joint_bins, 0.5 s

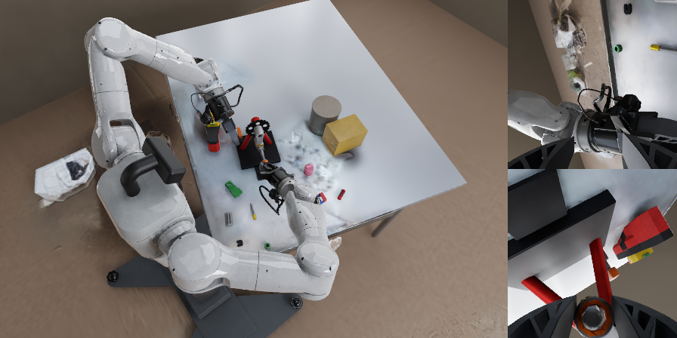R joints -8 -49 -29 -92 -80 -4 -25, 421 56 113, 10 90 -41, -80 33 51, 26. L joints -59 -45 86 -108 48 -37 54, 333 114 266, -10 -86 -50, 29 45 -84, 42. Camera -6 -449 1199, 30 41 -86, 81 -59 0

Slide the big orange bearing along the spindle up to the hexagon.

129 124 126 131 131 129 129 0 128 128 128 128 128 128 128 122
